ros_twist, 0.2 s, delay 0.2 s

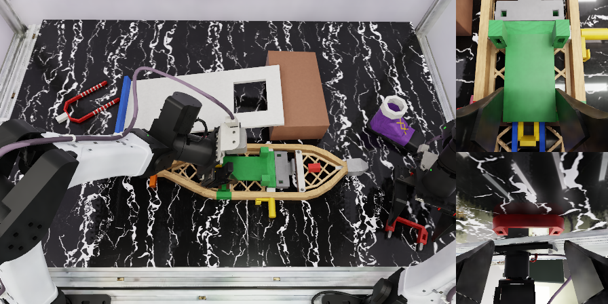R 167 -409 35, -36 14 -92, -36 -93 0, 85. L 298 -35 34, 0 -87 -50, -100 1 -1, 58. Camera -10 -11 724, 45 -1 -89, 0 -100 1

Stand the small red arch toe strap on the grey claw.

right_twist: {linear: {x: 0.003, y: 0.002, z: -0.021}, angular: {x: -0.01, y: -0.01, z: -0.01}}
right_gripper: {position: 0.085}
left_twist: {linear: {x: 0.000, y: 0.000, z: 0.000}, angular: {x: 0.00, y: 0.00, z: 0.00}}
left_gripper: {position: 0.044}
